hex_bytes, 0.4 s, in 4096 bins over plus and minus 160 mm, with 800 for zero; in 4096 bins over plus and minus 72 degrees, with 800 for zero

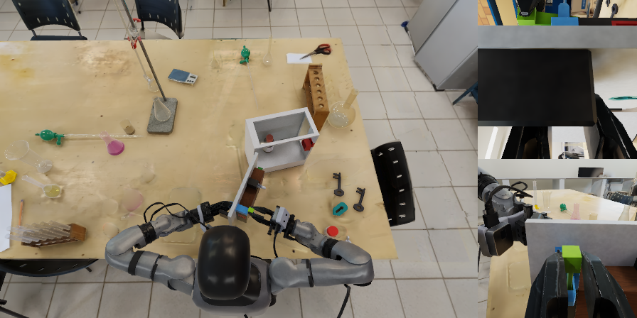R 36 781 203, -92 -3 38, 38 -2 92, 14. L -39 815 233, 95 0 33, 0 100 0, 22. Camera 1024, -1 90 44, 100 1 0

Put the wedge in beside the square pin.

74F8067F87F17DF81BFFF800800800800800800E0A
